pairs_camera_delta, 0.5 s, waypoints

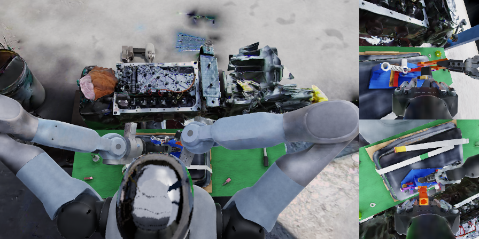R 13 79 1091, -14 8 99, -92 -38 -10, 22. L -17 124 1129, 73 11 68, 69 -5 -72, 30. Camera 1726, 1 -38 -92

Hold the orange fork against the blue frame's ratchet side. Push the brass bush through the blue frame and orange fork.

R: position x=-1 y=+1 z=-1 rotation rx=+0.3 ry=-0.2 rz=-0.3 grip=+15 | L: rotation rx=-0.1 ry=+0.0 rz=+0.0 grip=+15
